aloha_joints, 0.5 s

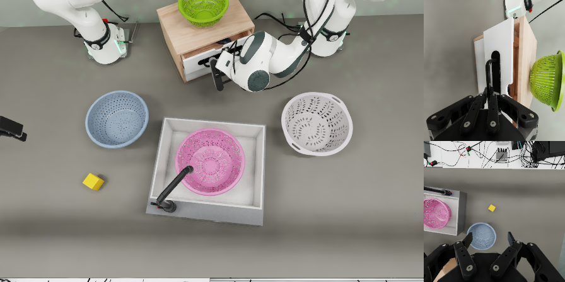R joints 12 12 -14 -80 4 91 -4, 616 -519 439, -1 3 -100, 4 -100 -3, 89. L joints -25 20 -26 -125 -44 117 47, 168 46 148, -72 -28 -64, -60 -23 77, 12. Camera 843 23 1026, -34 -3 -94, 1 100 -4
[-0.435, 0.356, -0.461, -2.180, -0.764, 2.045, 0.827, 0.14, 0.201, 0.206, -0.248, -1.402, 0.076, 1.596, -0.063, 1.00]

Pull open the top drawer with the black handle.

[-0.376, 0.440, -0.390, -2.046, -0.646, 1.940, 0.846, 0.00, 0.201, 0.206, -0.248, -1.402, 0.076, 1.596, -0.063, 1.00]
